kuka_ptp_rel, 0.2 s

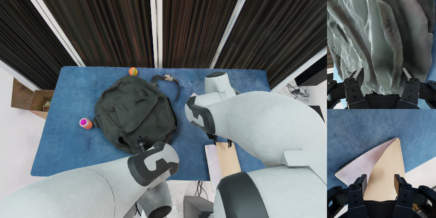R joints 36 19 -30 -134 -5 114 -21, 348 -267 74, -58 -28 -77, -14 -89 43, 44. L joints -10 2 -34 -164 100 136 -117, 327 84 72, 69 27 -67, -61 -29 -74, 58. Camera 194 -4 848, 37 1 -93, 5 -100 1

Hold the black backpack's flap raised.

R: PTP_REL {A1 -0.44, A2 1.59, A3 1.27, A4 1.21, A5 0.05, A6 -0.08, A7 5.04}
R: GRIP(44.2)
L: PTP_REL {A1 2.57, A2 -5.38, A3 4.04, A4 -1.01, A5 1.84, A6 9.97, A7 3.25}
L: GRIP(51.7)
